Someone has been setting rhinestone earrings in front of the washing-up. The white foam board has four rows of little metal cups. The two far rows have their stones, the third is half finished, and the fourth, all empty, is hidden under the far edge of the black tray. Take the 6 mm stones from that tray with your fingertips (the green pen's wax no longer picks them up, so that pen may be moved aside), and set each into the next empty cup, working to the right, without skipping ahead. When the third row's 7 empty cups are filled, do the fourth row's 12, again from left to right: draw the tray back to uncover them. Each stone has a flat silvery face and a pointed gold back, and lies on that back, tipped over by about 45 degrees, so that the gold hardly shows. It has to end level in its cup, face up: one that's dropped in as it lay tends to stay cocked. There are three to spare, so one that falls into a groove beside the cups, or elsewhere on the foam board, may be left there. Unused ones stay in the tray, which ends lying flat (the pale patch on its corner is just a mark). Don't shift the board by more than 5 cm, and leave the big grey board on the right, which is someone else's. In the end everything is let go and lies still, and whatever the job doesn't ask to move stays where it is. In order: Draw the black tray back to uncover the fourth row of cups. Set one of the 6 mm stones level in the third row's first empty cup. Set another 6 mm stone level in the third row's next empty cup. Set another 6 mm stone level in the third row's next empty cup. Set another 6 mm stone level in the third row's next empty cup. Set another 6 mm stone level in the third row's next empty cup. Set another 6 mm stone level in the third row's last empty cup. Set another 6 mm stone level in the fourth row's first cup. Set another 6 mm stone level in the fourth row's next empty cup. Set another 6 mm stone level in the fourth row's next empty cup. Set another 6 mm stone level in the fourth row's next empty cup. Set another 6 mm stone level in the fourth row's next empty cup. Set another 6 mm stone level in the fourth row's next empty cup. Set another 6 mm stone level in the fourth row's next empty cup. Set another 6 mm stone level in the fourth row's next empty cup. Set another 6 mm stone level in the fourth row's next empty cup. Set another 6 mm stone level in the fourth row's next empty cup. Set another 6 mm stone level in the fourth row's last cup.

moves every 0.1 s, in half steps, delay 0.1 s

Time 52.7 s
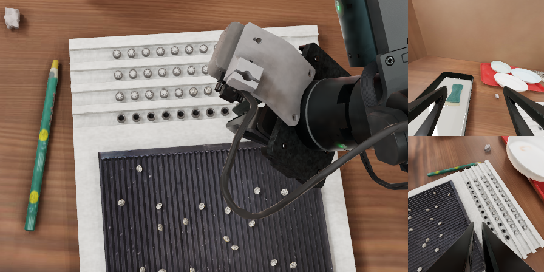C571 R517670313443579520535502594014 L436638314496508600599487506096

R473500428502472506500
R475500438502476506500
R478502444502478506500
R480504450500480506500
R481502458500484506500
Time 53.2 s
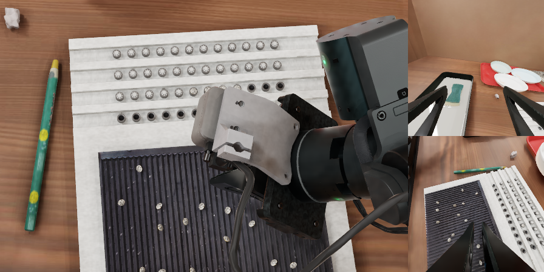C571 R513670300437577512520502598014 L436638314496508600599487506096

R483502465500486504500
R486500471502488504500
R486500479502488504500
R483502481502488504500
R483504483502486504500
